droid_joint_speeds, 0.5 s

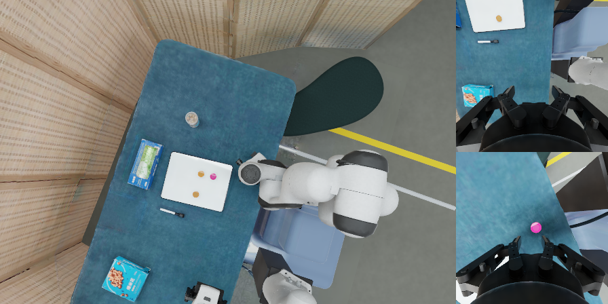R joints 8 -4 -3 -171 -9 166 86, 307 -219 51, -2 -4 -100, -89 46 0, 48. L joints 0 -40 1 -154 0 112 45, 322 252 300, -3 -1 -100, -100 -1 3, 85. Camera 395 -194 1417, 2 -6 -100, -95 -32 0

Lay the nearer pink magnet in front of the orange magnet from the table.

[-0.06, 0.00, -0.01, -0.07, -0.12, 0.05, 0.04, 0.44, 0.00, 0.00, 0.00, 0.00, 0.00, 0.00, 0.00, 0.00]
